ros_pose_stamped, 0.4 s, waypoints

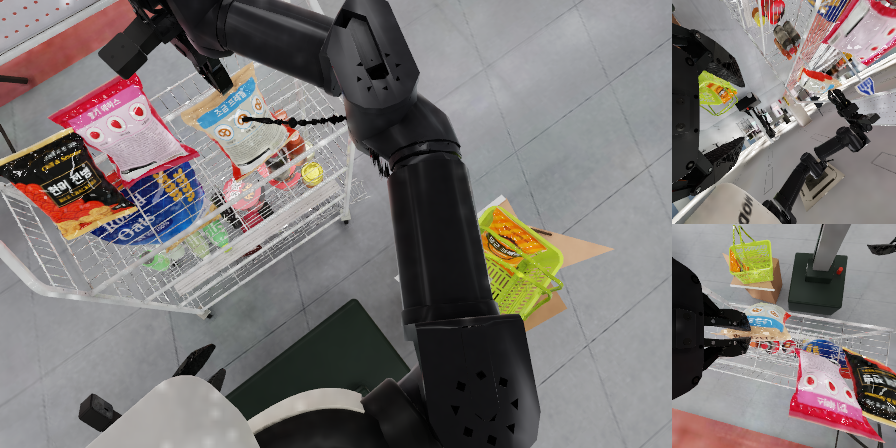R 585 -267 201, -8 -1 -100, 99 14 -8, 12. L 209 13 114, 21 -98 4, -57 -9 82, 94. Camera 121 -172 936, 18 -14 -97, -62 -79 0
right_pose: {position: {x: 0.5848, y: -0.2667, z: 0.2009}, orientation: {x: -0.654, y: -0.755, z: 0.031, w: 0.028}}
right_gripper: {position: 0.0120}
left_pose: {position: {x: 0.2094, y: 0.0130, z: 0.1143}, orientation: {x: 0.680, y: -0.137, z: 0.289, w: 0.660}}
left_gripper: {position: 0.0936}

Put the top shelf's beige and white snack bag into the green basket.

right_pose: {position: {x: 0.5686, y: -0.2665, z: 0.2312}, orientation: {x: -0.651, y: -0.758, z: 0.027, w: 0.026}}
right_gripper: {position: 0.0000}
